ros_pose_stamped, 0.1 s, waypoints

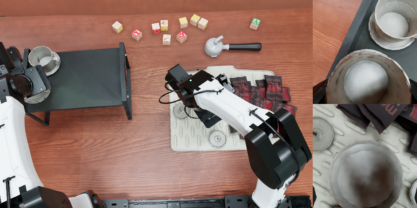R 320 -118 81, 20 -37 -91, -88 -48 0, 100. L 347 406 243, 49 25 -84, 42 -91 -2, 75. Camera 25 36 895, 35 2 -94, -3 -100 -3
right_pose: {position: {x: 0.3200, y: -0.1179, z: 0.0810}, orientation: {x: 0.840, y: -0.497, z: 0.185, w: 0.112}}
right_gripper: {position: 0.1001}
left_pose: {position: {x: 0.3467, y: 0.4059, z: 0.2431}, orientation: {x: -0.937, y: -0.203, z: -0.275, w: 0.073}}
left_gripper: {position: 0.0753}

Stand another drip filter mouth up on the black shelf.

right_pose: {position: {x: 0.3237, y: -0.1276, z: 0.0631}, orientation: {x: 0.846, y: -0.487, z: 0.182, w: 0.116}}
right_gripper: {position: 0.1004}
left_pose: {position: {x: 0.3473, y: 0.4035, z: 0.2200}, orientation: {x: -0.939, y: -0.196, z: -0.277, w: 0.055}}
left_gripper: {position: 0.0343}
